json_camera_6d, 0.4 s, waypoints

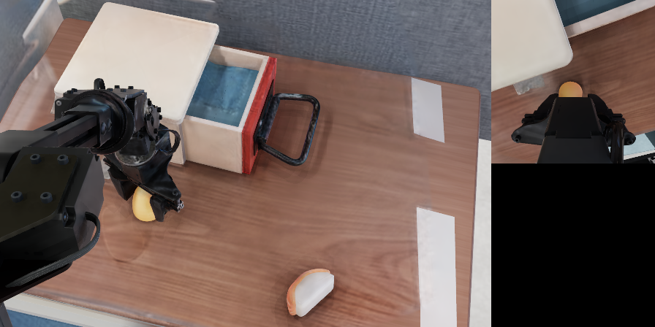R -107 36 662, -1 53 85, 82 49 -30, 38. Camera 612, 0 -53 -85
{"arm": {"position": [-0.107, 0.036, 0.662], "rotation": [0.573, -0.694, 0.437, 0.820, 0.489, -0.298], "gripper": 0.038}}

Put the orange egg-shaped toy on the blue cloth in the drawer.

{"arm": {"position": [-0.106, 0.035, 0.659], "rotation": [0.575, -0.694, 0.433, 0.818, 0.491, -0.300], "gripper": 0.000}}
